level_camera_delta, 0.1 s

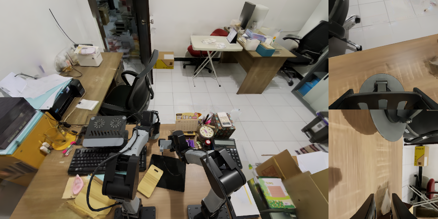R 46 783 460, -35 59 73, -4 -79 62, 18. L -61 709 510, 13 72 68, 98 -1 -18, 58. Camera 849, 1 74 68, 100 -1 0

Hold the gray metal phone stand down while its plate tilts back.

R501512501503486495492 L531512513498515501459
